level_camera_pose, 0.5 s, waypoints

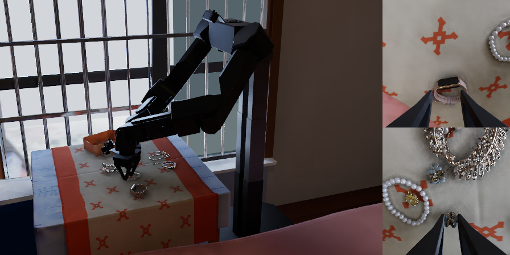R -245 770 1663, -3 99 -13, -18 12 98, 17. L -235 726 1473, -2 100 0, 39 0 92, 37. Base. Camera 795, 0 34 94, 100 0 0
R439693666497599487482512598017 L441681618498600500539500592037 B500500500

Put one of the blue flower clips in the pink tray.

R435683671497599487482512598013 L441683619499600500538500592038 B500500501
